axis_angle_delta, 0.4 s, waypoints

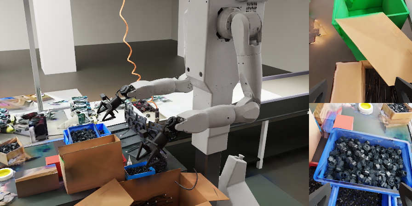R 593 -288 270, 78 -8 -62, 1 -99 14, 89. L 601 303 275, 79 10 -61, 0 -99 -15, 89. Base. Head 0 47. Camera 1088 1327 958, -44 -83 -34, -88 47 0

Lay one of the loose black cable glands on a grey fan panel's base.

right rotation: 0.11 0.16 0.98 0.1
left position: 0.0 0.0 0.0; gripper: 8.9
base: 2.0 0.4 0.8
